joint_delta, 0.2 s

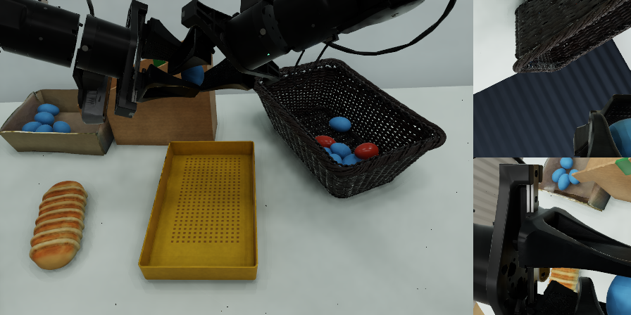R joints 27 123 -79 91 34 -62, 415 75 214, 27 79 -55, 38 -62 -69, 42. L joints -6 120 -70 -84 58 -20, 418 79 209, 24 -86 -46, 89 0 46, 37. Camera 29 13 416, 75 2 -66, 1 -100 -2

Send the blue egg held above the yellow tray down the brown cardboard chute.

R491479517484507506502 L508493485533503491463
